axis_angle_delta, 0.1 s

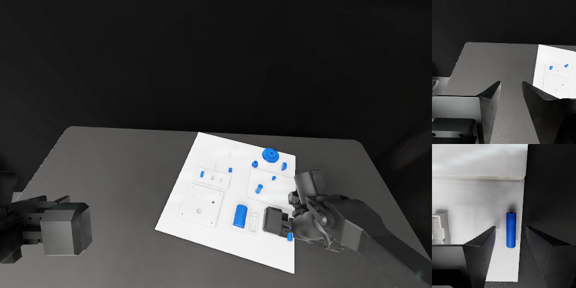R 374 -231 23, 16 -4 -99, -25 -97 0, 43. L 356 257 270, 76 2 -66, 1 -100 -1, 32. Camera 234 16 581, 62 -6 -78, -2 -100 6

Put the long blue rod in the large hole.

right position: 0.0 0.0 0.0; gripper: 0.0
left position: 0.0 0.0 0.0; rotation: 0.06 0.96 -0.29 0.1; gripper: 3.2
